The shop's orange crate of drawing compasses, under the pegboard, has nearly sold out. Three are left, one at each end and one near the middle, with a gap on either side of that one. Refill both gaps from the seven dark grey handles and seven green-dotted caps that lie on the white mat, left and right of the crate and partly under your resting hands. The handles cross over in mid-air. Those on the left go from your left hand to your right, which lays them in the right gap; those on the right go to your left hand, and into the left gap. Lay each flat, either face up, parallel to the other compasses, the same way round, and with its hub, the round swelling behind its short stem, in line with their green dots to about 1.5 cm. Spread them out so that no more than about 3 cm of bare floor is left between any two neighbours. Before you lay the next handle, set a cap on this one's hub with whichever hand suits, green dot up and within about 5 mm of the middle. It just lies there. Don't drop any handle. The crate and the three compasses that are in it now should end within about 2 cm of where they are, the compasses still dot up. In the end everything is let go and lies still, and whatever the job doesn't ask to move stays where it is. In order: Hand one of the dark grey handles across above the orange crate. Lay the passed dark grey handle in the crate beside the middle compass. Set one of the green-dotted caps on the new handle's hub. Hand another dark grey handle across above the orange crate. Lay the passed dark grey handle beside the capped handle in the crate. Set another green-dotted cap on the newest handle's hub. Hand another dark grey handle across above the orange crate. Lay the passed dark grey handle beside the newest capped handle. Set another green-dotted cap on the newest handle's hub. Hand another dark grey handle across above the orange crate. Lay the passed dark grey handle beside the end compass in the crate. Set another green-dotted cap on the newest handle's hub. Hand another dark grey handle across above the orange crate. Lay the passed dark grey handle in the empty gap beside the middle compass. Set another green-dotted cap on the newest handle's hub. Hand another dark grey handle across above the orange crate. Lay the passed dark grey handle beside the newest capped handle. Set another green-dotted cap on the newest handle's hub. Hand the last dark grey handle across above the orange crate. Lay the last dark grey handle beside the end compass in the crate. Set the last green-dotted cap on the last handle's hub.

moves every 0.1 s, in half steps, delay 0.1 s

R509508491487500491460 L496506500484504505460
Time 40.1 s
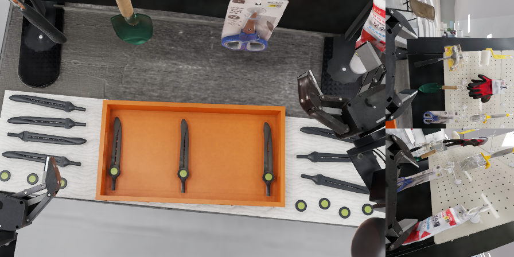C578 R545670318454490588583529547107e555664184 L435683288515487598599505486107e425661155

R517518483477500482460 L490512501469508510460
R524518474472498476460 L486504499467510512460e420476475
R524522472470498476460e588482472 L486506499467510512460e403476488
R526518472470498474465e595476480 L494508498465512512464
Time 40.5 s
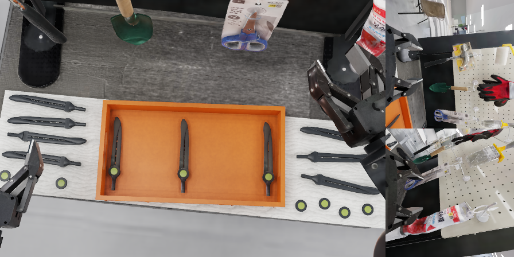C578 R549674314454513588587528541055e562662181 L432687288520513597597508479055e415658152

R526524468468496470477 L494506500467512510476
R524518472468496474491 L490502501467510512490e431484525
R524516476470498474500 L488502503467510512500e432488537
R527512478472498474500 L490498505469512512500
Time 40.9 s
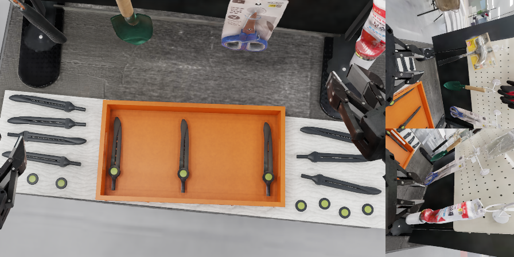C578 R554680308458543580591520537032e575658181 L430690287525541588595508469031e402655156

R525512478470498476500 L488502507467510512500
R527512480470498476500 L489500509467510512500
R525510480472498474500 L489496511469510512500
R525512480470498474500 L487498511469510512500
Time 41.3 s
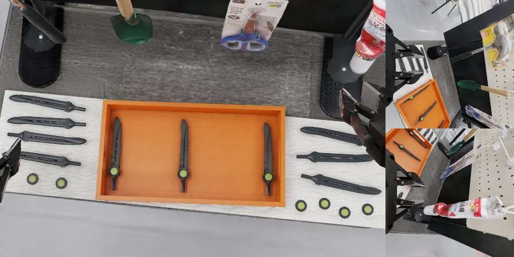C578 R560685302467567567593512534032e582654188 L428694287526565572592506461031e394655169

R525512480470498476500 L489498511469510512500
R527510484472498476500 L489502511467510510500
R527512482470498474500 L489504509467510510500
R527512482474490476500 L487504511469512512500
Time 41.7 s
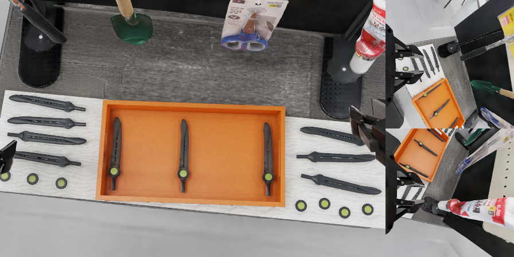C578 R564690296480585548594504533032e587647197 L425696287525583551588502453031e389653188

R527510484480482477500e548444535 L489504511471514514500
R535516478484474477500 L487506509481522517500
R539516477489468479500 L489506509489530519500
R538518475489466479500 L484512503491534523500e443422552
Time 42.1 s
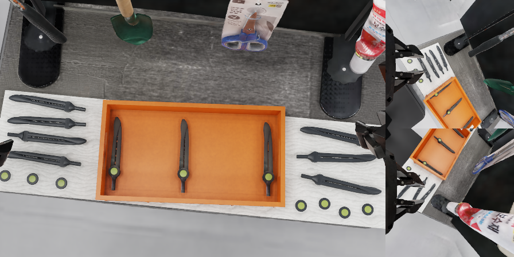C578 R568693292484592535587496550032e596637202 L423697288522592534580503440031e382644203

R540520475489468479500 L484512503491534523500e451420553
R537518478489468479500 L478510503491532523500
R536516476489466479500 L482510503491534523500
R534516476491466481500e529444508 L484510503491534523500
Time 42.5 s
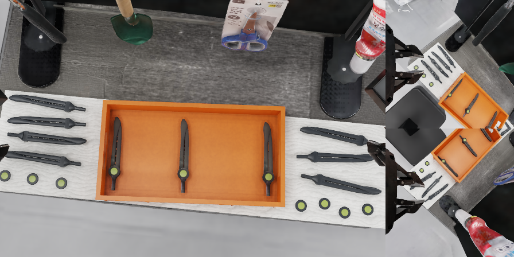C578 R574698286490597523571491570032e604626204 L421700287515596523562509422031e375631212

R535516478491466481500 L484510505491532521500
R525506488493480486500 L488506505495518512500
R521506491495484488500 L488504505495516512500
R519510487493480488500 L490506503495520512500
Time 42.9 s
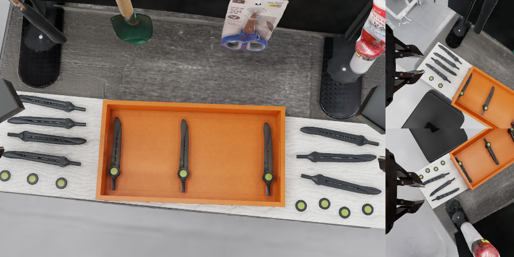C578 R578700283496598517556488582032e607619205 L418702288507598516547511412031e374624219

R519514483491480491500 L490506503495520512500
R514506493498490494500 L490504501497512508500
R514504493498492494500 L492502503498510506500
R511506491495488492500 L492502503498512506500
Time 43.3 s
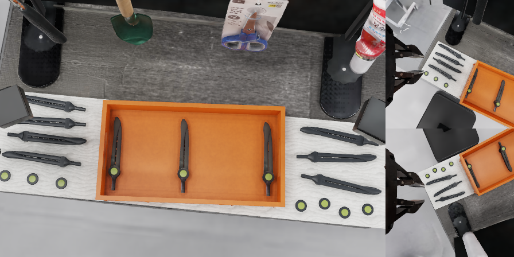C578 R581702281499599513546488588032e608617205 L417703288503599513536511407031e375621222

R511508489495488492500 L492504503497512508500
R511506491496488494500 L492504503497512508500
R511506489496488494500 L494504502497512508500
R510504493498492494500 L496502500498508506500
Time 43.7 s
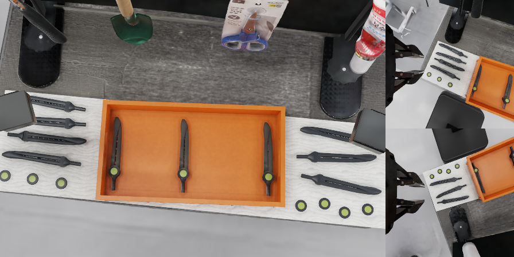C578 R583704279503599510537489592032e608616205 L416704288498599510527510404031e375620223

R506502496
hold
hold
hold
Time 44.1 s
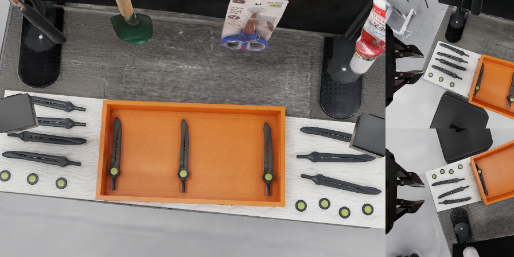C578 R583704278504599510536489593032e608615205 L416704288497599510526511404031e376620224

L512510503498506500490
L520520507498510500490
L531532508496512500493
L535538510494514500500
L541544511494518500500
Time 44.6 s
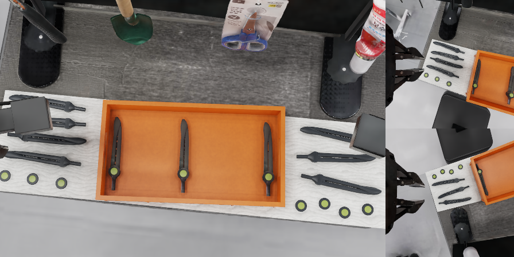C578 R583704278504599510536489593032e608615205 L422709290498600508516508402022e380622227

L541544513494518500500
L543546511494518500500
L539542511494518500500
L524528506496512500500
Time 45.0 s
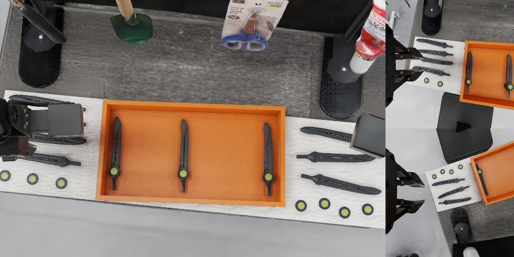C578 R583704278504599510536489593032e608615205 L431718292500600504502504400022e386625232

L519518509498508500500
L521516509498508500500
L523516509496508500500
L518514507498506500500
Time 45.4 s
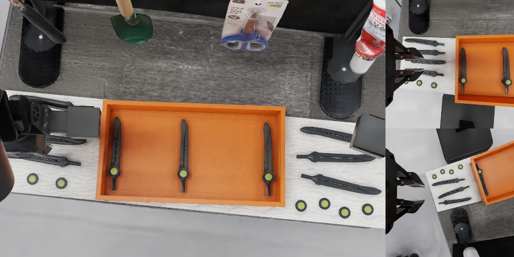C578 R583704278504599510536489593032e608615205 L436722293500600501496501400022e391627235

L508508505
L508508503498504500500
L508508503
L510506505500504502500
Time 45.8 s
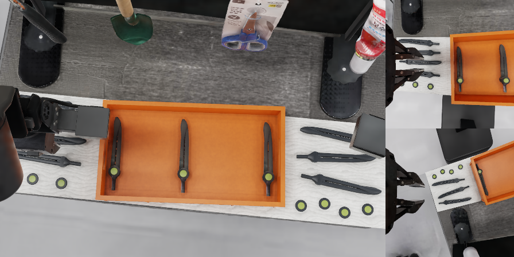C578 R583704278504599510536489593032e608615205 L439723294500600500493500400022e394628236

L510506505500504502500
L512508503498504500500
L506506504
hold
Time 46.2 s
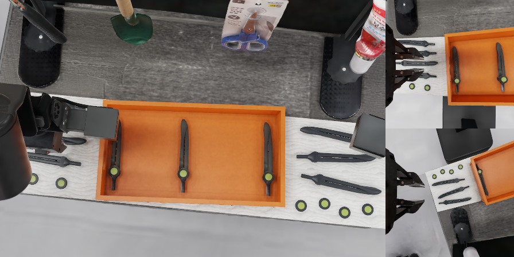C578 R583704278504599510536489593032e608615205 L441724295500600500490500400022e396629237

hold
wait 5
L500518500
L498536500
L498546496
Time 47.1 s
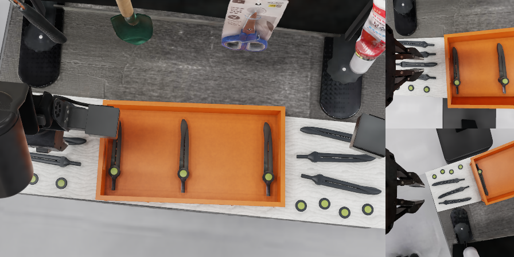C578 R583704278504599510536489593032e608615205 L441727295500600500490500400022e398630237

L498542496
L498534496
L498528496
L498520496
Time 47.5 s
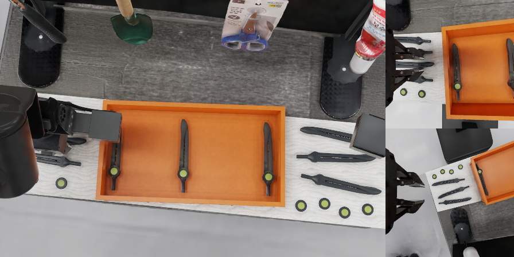C578 R583704278504599510536489593032e608615205 L440734295500600500491500400022e400633237

L500516496
L500508498500500500484
L502504498500502500484
L500502498500502500490
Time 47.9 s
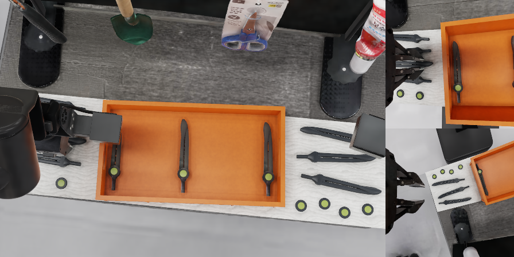C578 R583704278504599510536489593032e608615205 L440736295500600500490500400013e401634237

L500502498500500500494
L500502498500500500494
L500502498500500500494
R484500499504502504500 L500492498
R470502498507504508500 L500484498
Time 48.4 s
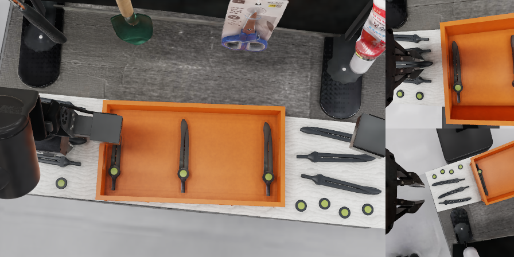C578 R582704279503599511536488592032e608616205 L440735295500600500490500401013e400633236

R452504495509506509500 L500466502510500499490
R443506494511508511500 L502450504522500497490
R429508491513508515500 L504448502524488492490
R429508489513508515500 L506452500519476491490
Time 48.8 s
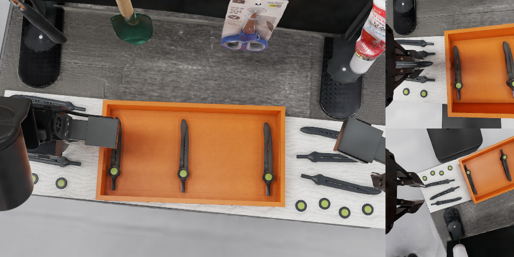C578 R572704278497598520543483589032e608619203 L440727295501599512494512401013e395632234

R425508487513508515500 L510458499515470487490
R425508489513508515500 L516460499513466485490
R425510487511508515500 L520466497511464485490
R427510487511510515500 L530468496509466483490
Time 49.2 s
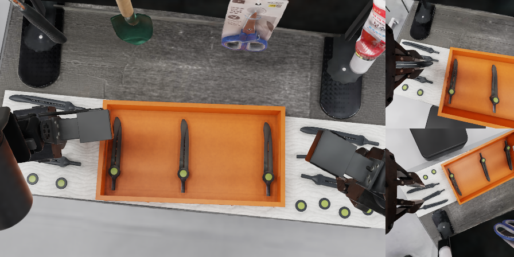C578 R558705277489595531550479584032e605626199 L441720296505597523519522404013e391635229

R425510487513510515500 L536472496507466482490
R425510487513508515500 L538474497507466482490
R425510485511508515500 L542478495507464480490
R427508487511508515500 L544480493505464478490
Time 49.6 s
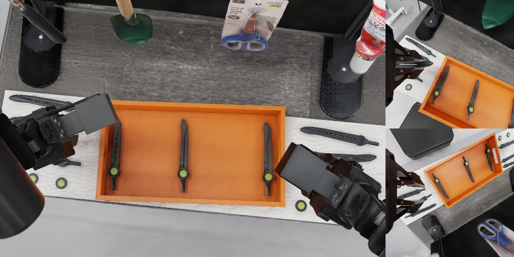C578 R544706276483589541557475578032e601635195 L448714295510595530545523414013e395642224

R425508487513508515500 L542484493503464478490
R425508485513510515500 L540484495503464480490
R425510485511510517500 L542484495501464478490
R425510485511508517500 L544482493499466478490
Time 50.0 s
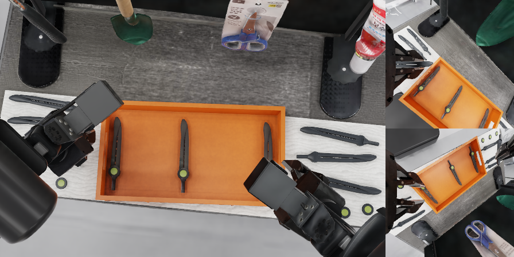C578 R530706275477582552565473571032e595644190 L456711294514592535568517429013e404652218

R427508487513508515500 L540482495497464478490
R425508487513508515500 L538482497497464478490
R427508487511508515500 L532482504495460478490
R429510485509508515500 L536486502493462478490
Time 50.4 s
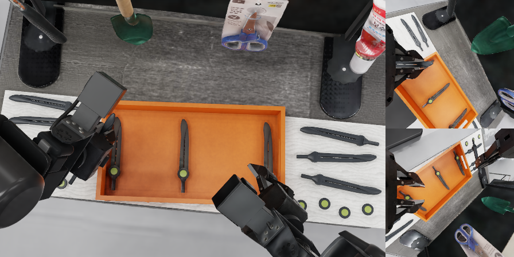C578 R517707274473574562572472564032e587651184 L464708294518591538585504448013e414657214

R441510486509508511500e456532467 L538496497491464479490
R451510487507506510500e462526470 L538502495491464479490
R469508488503504508500 L540508493489464481490
R489506493 L542510493487464481490
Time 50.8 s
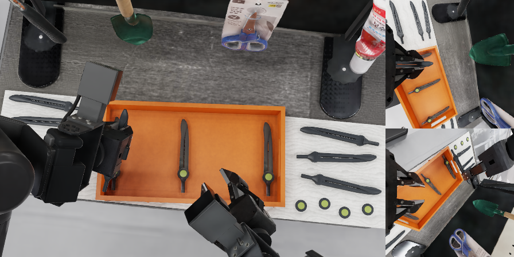C578 R507707272471568567576474560032e581656179 L472707293521590537595490471013e427661210

R500504498 L540512493487464481490e537506485
L536514496485464483490e505504490
L530520494483466487490
L534520494483466487490
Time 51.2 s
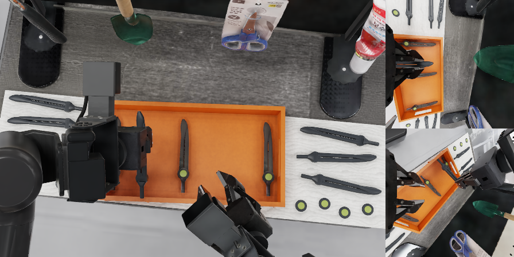C578 R507708272471568567576474560032e580656179 L479709293522591534597477499013e434662208

L538518491483466487490
L536518492483468489490
L536516492481468491490
L536516494481468491490
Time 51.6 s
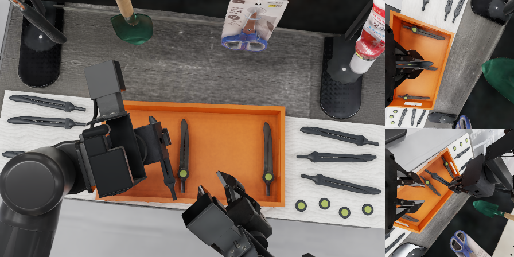C578 R507708272471568567576474559032e580656179 L486713291522593528592470526013e436662207

L522508497490482495490
L518506499490484497490
L518506501488480497490e497496514
L522506499488482497490
